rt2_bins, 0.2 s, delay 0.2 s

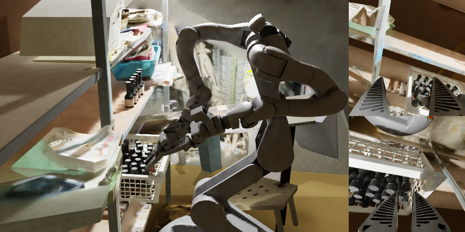R 446 122 -167, 62 18 -77, -27 96 0, 36. L 349 252 2, 92 -2 -39, 11 -94 31, 119. Camera 113 1715 652, 13 -93 -34, -99 -14 0

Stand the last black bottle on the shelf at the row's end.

0 130 128 122 128 128 127 175 128 128 128 128 128 128 2
